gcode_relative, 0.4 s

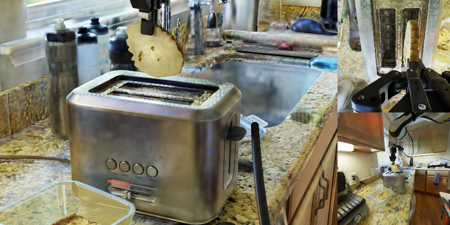R 601 -43 303, 9 -3 -100, -13 99 -4, 8. Camera 153 630 444, 49 -80 -33, -85 -52 0

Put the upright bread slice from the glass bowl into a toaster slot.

G91 G1 X0.3 Y-1.1 Z0.2 A-0.1 B0.0 C-0.1 S8.7
